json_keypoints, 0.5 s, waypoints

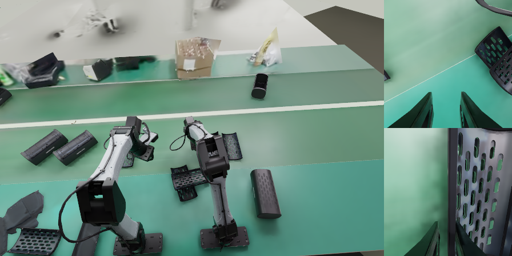R 446 -143 31, 18 -34 -92, 0 -94 35, 18. L 329 136 166, 18 -18 -97, -45 -89 8, 31. Camera -119 -62 896, 64 -2 -77, -6 -100 -3
{"right": {"points": [424.4, -101.8, 142.0, 446.2, -124.9, 24.8, 446.4, -160.4, 37.9]}, "left": {"points": [308.0, 157.3, 282.2, 317.7, 113.4, 168.1, 340.8, 158.5, 164.0]}}

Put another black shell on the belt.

{"right": {"points": [400.4, -108.6, 200.0, 426.9, -123.2, 82.4, 426.6, -159.3, 92.8]}, "left": {"points": [324.6, 105.0, 266.3, 308.8, 51.5, 156.9, 343.4, 88.7, 146.0]}}
